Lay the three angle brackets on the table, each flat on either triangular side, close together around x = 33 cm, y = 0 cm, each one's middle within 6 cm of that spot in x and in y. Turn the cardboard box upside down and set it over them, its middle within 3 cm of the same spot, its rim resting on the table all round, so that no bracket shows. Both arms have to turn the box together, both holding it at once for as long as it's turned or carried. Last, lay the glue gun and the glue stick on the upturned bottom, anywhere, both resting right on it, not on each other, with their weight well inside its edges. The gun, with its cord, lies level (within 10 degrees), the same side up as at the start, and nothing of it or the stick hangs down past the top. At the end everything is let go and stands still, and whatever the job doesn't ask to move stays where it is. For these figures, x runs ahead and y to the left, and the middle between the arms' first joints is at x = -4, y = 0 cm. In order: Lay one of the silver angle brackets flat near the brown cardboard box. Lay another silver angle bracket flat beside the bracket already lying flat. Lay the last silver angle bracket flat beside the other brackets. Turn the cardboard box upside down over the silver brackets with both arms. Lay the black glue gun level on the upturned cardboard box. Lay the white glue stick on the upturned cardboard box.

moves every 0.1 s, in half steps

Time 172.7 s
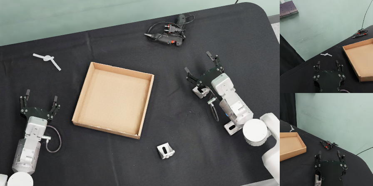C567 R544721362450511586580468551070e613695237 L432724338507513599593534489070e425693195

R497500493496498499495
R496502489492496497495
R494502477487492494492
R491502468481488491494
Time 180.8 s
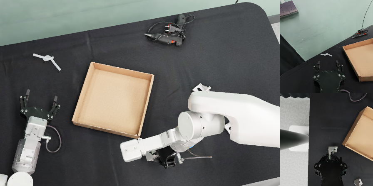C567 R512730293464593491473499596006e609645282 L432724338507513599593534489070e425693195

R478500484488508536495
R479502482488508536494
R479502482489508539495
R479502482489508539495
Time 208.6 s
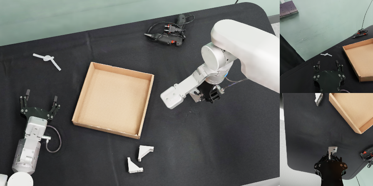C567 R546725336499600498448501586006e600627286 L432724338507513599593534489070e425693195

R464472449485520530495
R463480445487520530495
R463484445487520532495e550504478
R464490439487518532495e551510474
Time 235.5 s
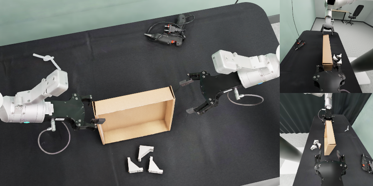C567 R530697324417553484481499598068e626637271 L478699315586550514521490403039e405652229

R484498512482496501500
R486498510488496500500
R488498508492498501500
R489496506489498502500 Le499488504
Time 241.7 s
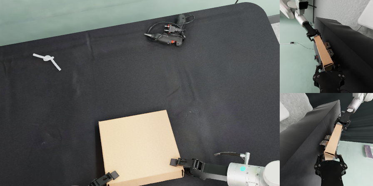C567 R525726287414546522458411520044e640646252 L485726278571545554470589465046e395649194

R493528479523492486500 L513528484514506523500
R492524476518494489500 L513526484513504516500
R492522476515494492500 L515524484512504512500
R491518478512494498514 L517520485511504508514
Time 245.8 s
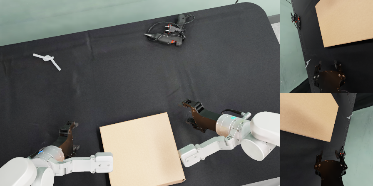C567 R534727325446569547460429558054e634647261 L457730309518580557501558419058e399657210

R492496558484526510500 L477498551488468484500
R493498556486524510500 L477498551490468484500e520528528
R495498556488524508500 L479498551492468485500e522530528
R493498554488524510500 L482504546491468480500
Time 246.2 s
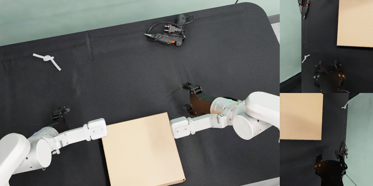C567 R533726338450571550479434572054e628650266 L452730320514582555530549418058e403662216

R491498553488524512500 L480504545493468481500
R493500554488526512500 L478502545495466481500
R493498554490526512500 L481502543495468479500
R493498552489524514500 L481504543497468479500
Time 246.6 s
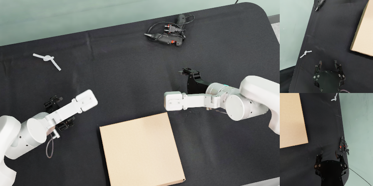C567 R532726347453571552496439579054e624652270 L449730328514583555552541425058e406666221

R494500550491524515500 L478504545499466482500
R495500552493526515500 L483504542499468480500
R492500547493526515500 L483504542501468480500
R494500548493524515500 L479504541503466480500
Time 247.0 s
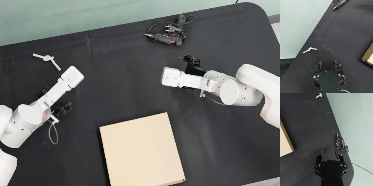C567 R531725358455569557517444581054e619656273 L444730338512580558573533440058e411671224

R492500547493524517500 L483506540505468481500
R494500550495526517500 L484506538505468481500
R492502547497526516500 L484506538505466481500
R494502546497524516500 L483506540507466481500
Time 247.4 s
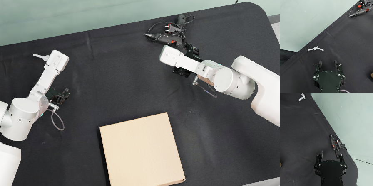C567 R529724369459565564540450577054e613661275 L439730348506576565591523465058e419679227

R493502543499524518500 L486506538509468481500
R494500546501526518500e467538501 L484506536511468482500
R491504541499524518500 L486506536511466484500
R493504541501524516500 L486506536511466484500
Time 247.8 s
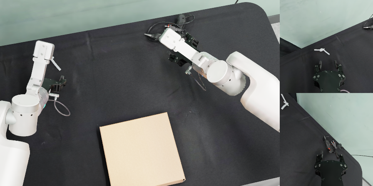C567 R529723379463559572559455567054e607667276 L435730356498569572598514490058e428685229

R495502542503524517500 L490506537513470484500
R492504523500514510500 L492506521508482491500
R495506517501512508500 L495506517505482493500
R496502522501514508500 L490502523509478493500
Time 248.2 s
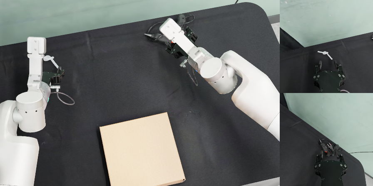C567 R528723385467555577569458559054e602670276 L433730361491565575600508505058e435688232

R495504519501512508500 L494504521510480491500
R494504511501508506500 L498506510505490495500
R497506508501506506500 L497504508503492496500
R498504510501506506500 L494504511505490497500
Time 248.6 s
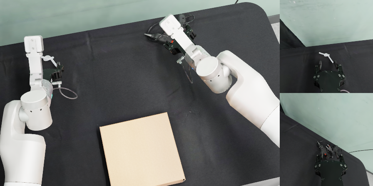C567 R528723388470552580575461553054e598672276 L431731364485562577599504516058e440689234

R498502512499508504500 L496502513505488495500
R496502510499508504500 L496500513505488495500
R494502509501506506500 L496498513505490497500
R498502512501506506500 L496500512505490497500
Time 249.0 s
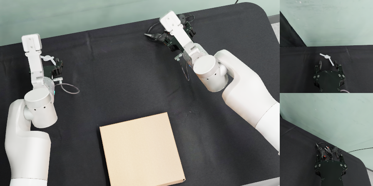C567 R528723391473550582579463549054e595673277 L430731367481559578597501524058e443689235

R499506506 L497500506502494498500
R498504500
hold
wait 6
R497508506 L499508508
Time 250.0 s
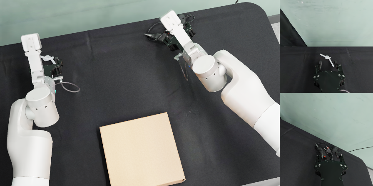C567 R527723391473550582580464548054e594673277 L430731368479559578597500526058e445688237

R496516512500498500500 L500516514
R493524519500496498500 L502524523
R494524523500496498500 L502526525
R492520523 L500524522
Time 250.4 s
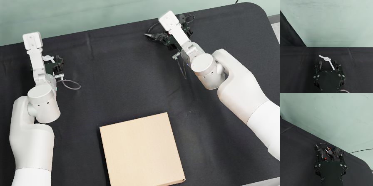C567 R526728394471550581579464550054e589673278 L430735371480559578597499526058e446686240

R497512516 L500514514
R496508513500498498500 L500512512
R496508513 L500510514
R496506513 L500510514
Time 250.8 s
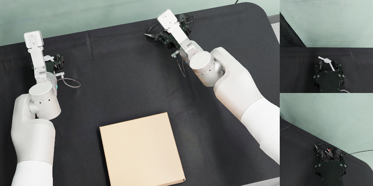C567 R525731398471551581578464551054e584673279 L429738374479559578597499526058e447682245

R494504513 L500508512
R496504513 L500510512
R497502508 L503506509
R497502508 L501504508
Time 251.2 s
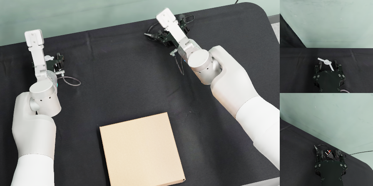C567 R525731399471550581578464551054e580672280 L429740376479559578597499526058e449679248

R496504510 L501506508
R497504506500500500460 L501504506502502502460
R500504500500500500460 L504500503502502502460
R502502500500498498460 L502500500500502500460
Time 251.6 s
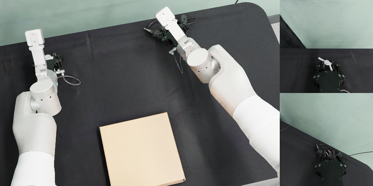C567 R524731401470549582578464550029e578671280 L429740377480559579597500525032e449678249

R502506498498498498471 L502500500500502500468
R502506498498500500472 L500502500500500500469
R503506496498500500472 L500500500500500502469
R503506496
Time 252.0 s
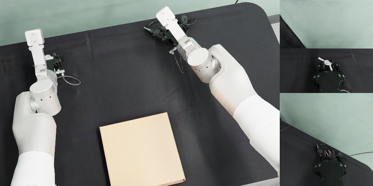C567 R524731401470549582578464551028e578671280 L428741377480559578597500525032e449678249

R501506496
R501508496
R500508498
R500508498
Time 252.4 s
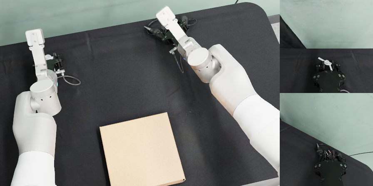C567 R524731401470549582578464551028e578671280 L429740377480559578597500525032e449678249

R501508496
R501508496
R501508496
R501508496
R501508496
R501508496
R501508496
R501508496
R501500494 L500494498
R501492492 L501486496
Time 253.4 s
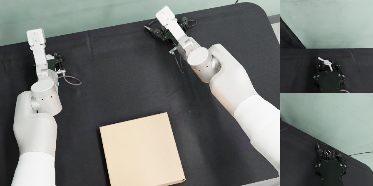C567 R524731401470550581578464551027e578671280 L429740377480559578597500525032e449678249

R500472478500492500490 L507470485500506498490
R497452467502484500490 L512460476500510498490
R497444457504480501490 L518458466502514500490
R492448448504478501490 L525462460502516500490
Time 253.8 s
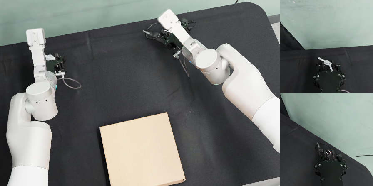C567 R523725394463551578573464558026e591671279 L432733373485559579598500518032e444684241

R493456446502478500490 L525468460500514498490
R493464444502478500490 L530476456500516498490
R492472438504476501490 L534480453502518500490
R491478432504476501490 L535486449500516500490
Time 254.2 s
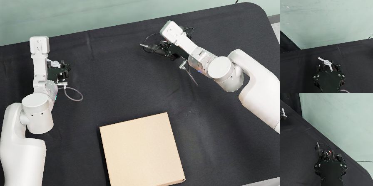C567 R521719381450551570562464570026e605669275 L439727364495559581600500506032e439690231

R495482457502484500490 L524492465500512500490
R493484456502484500490 L524492464500512500490
R489482441504480501490 L532494453500516500490
R489484431504476501490 L542494444500518498490
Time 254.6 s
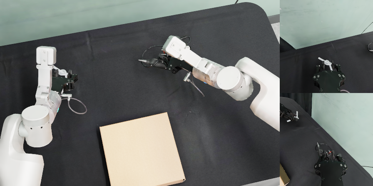C567 R519717367440551561550464579026e614667272 L447725354505559581600500494032e434692222

R493488454502484500490 L525498460500512500490
R495488455502484500490 L527500462500512500490
R490488439504480501490 L534498453500516500490
R491490432504478501490e533498475 L542500444500518500490
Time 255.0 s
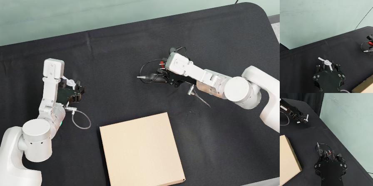C567 R518717357433551554541464584026e619665269 L453724347512558580599500486032e431694216

R494492452502484502490 L527500460500512500490
R493488456502484502490 L527502460498512500490
R489488443504480503490 L535500451498516500490
R487490431504476503490 L542502444500520500490
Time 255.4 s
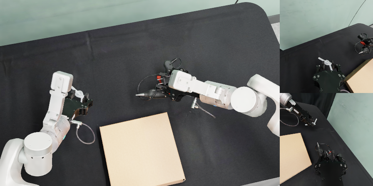C567 R516716343425551543527464589026e624664265 L461724336521558578596500474032e427693208

R494494450502484500490 L527504460500514500490
R494492452502484500490 L527504460500512500490
R490492439502478500490 L537500451500516500490
R489494429502476500490 L542502442498518500490
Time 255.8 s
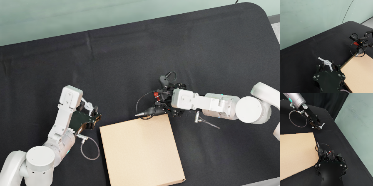C567 R514717330420551531514464592026e627662262 L468724327530559575593500463032e424692202

R493492454504486503490 L527502462500512500490
R492494452502484502490 L529502462500512500490
R490494439502478500490 L534502453500516500490
R489494429502476500490 L540502444500518500490
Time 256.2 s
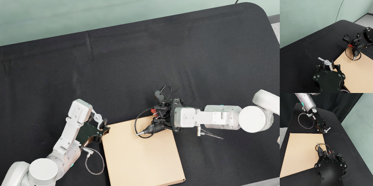C567 R513717320417551522503465593026e629661260 L474724320536558573589500455032e421690198

R491492454502484502490 L525502462500512500490
R492494452502484502490 L526504464500512500490
R489494441504480503490 L529504458500514500490
R489496435502480502490 L532506455498516500490
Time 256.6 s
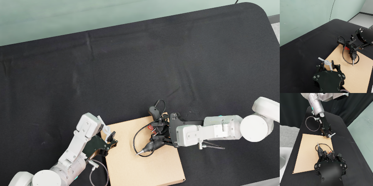C567 R511717306414551509489464593026e631660259 L481725310544558568584500446032e418688193

R493496456502486500490 L521506469500510500490
R495500467502488500490 L516508476500508500490
R495502471502488502490 L516510476500508500490
R494502473502490502490 L513508480500506502490
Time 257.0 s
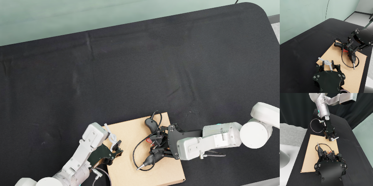C567 R510718299414551502481464591026e632660258 L485727305548558565581500441032e416687191

R493502479502492502490 L511508484500504502490
R493500483502494502490 L508506487500504500490
R494502489 L506508491
R495504491502496502490 L503510492
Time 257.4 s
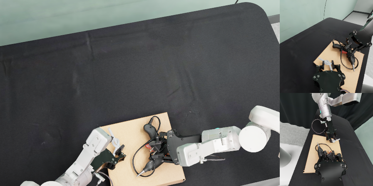C567 R510720296414551499478465591026e632661258 L487728303550558564579500439032e416686190

R495506491 L503512494500502500490
R497506495 L501512496
R496502499 L498512498
R496502501 L498510500
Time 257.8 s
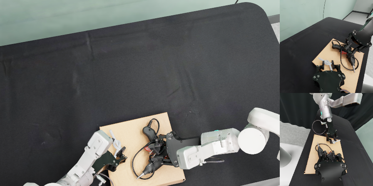C567 R509721295414550498477464590026e631661258 L487730302550558564579500438032e416686190

R498502502502498500521 L498506500500500500520
R500502500502498500521 L498502500500500500520
R500500502502500500518e501508496 L498502500500500500517
R497496504 L498502500500500500505
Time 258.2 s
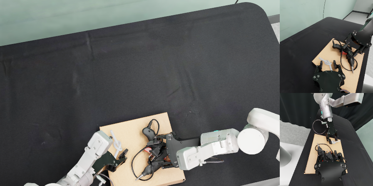C567 R510722294414551497476464590046e631662258 L487730302550558564579500438050e416687189

R497494504
R498494502
R498494502
R497494504
R497494504
R497494504
R497494504
R497494504
R497494504
R497494504
R500496502
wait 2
R506494503 L496494497
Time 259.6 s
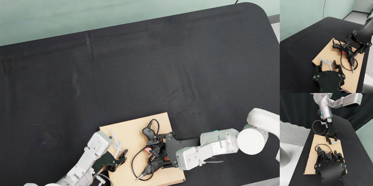C567 R509722294414550498476464590046e631662258 L487730302550558564579500438050e416686189

R510490502 L493490493
R526478504 L484478485
R537468506 L475468480
R556458517 L455456480
